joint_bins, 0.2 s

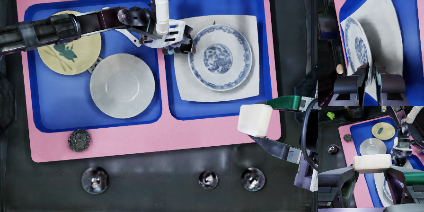R joints 24 -36 19 -32 66 41, -29 -156 361, 18 74 -64, 97 -24 0, 36. L joints 24 26 10 -73 28 3, 130 -88 75, -18 -76 -62, 10 62 -78, 4. Camera -2 0 859, -1 -1 -100, 0 -100 1

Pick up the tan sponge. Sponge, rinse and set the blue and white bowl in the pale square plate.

128 128 128 128 128 128 0 128 130 128 125 128 131 0
